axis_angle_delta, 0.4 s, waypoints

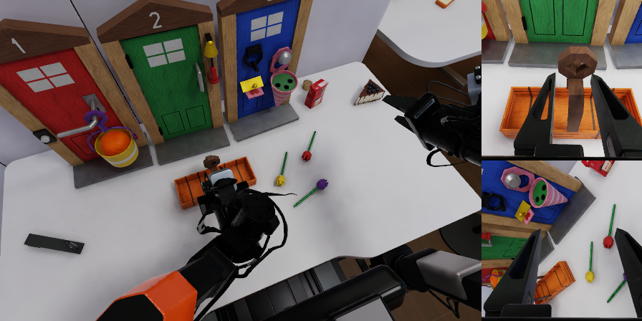R 282 -322 275, 87 2 -50, -39 -59 -70, 60. L 334 37 144, 97 3 -24, 3 -100 -1, 32. Camera 66 70 677, 46 -16 -88, -34 -94 0

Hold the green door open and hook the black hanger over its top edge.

right rotation: 1.00 0.01 0.01 0.1; gripper: 6.1
left position: -2.3 15.1 1.8; rotation: 0.64 0.77 -0.02 26.6; gripper: 2.9
